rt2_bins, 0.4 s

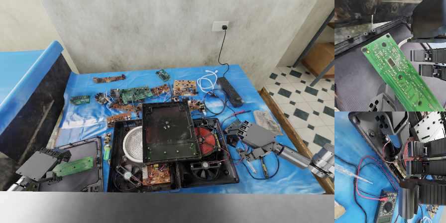R 386 -299 148, -3 32 -95, -91 -39 -11, 9, tips -61 -81 123, -59 -93 117, -35 -108 116, -6 -90 64. L 317 525 50, -5 1 -100, 98 19 -5, 58, tips -57 71 137, -70 147 128, -34 142 124, -11 105 32. Base. Camera 59 0 818, 62 1 -78, 1 -100 -1

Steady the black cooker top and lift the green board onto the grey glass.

0 127 125 128 129 127 128 237 128 128 128 128 128 128 128 128 128 128 128 128 128 129 125 127 128 128 176 128 128 128 128 128 128 128 128 128 128 128 128 128 128 128
